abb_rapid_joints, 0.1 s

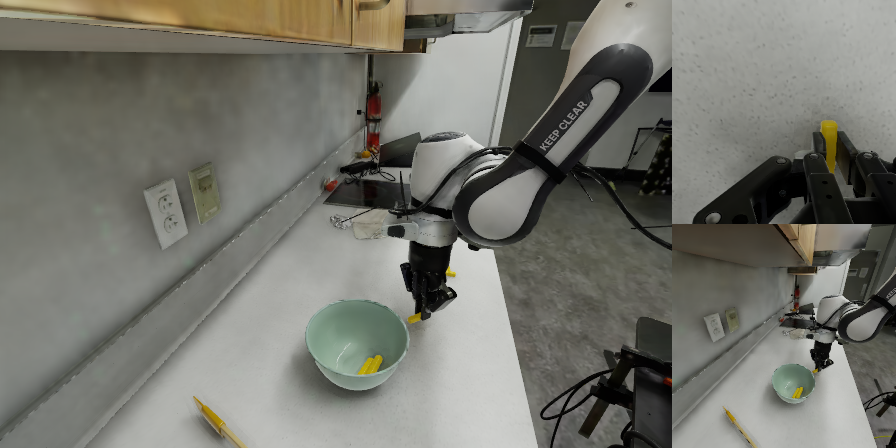R joints -17 27 20 -127 -16 151 -51, 537 46 30, -3 2 -100, -92 40 4, 10. Camera 344 542 484, 58 -68 -45, -77 -64 -1
MoveAbsJ [-16.7,27.4,19.8,-126.6,-16.1,150.7,-51.1], vmax, fine, tool0;
g_MoveTo 10.5;

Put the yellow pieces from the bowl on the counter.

MoveAbsJ [-14.6,29.9,17.6,-125.6,-18.6,153.9,-48.8], vmax, fine, tool0;
g_MoveTo 0.0;
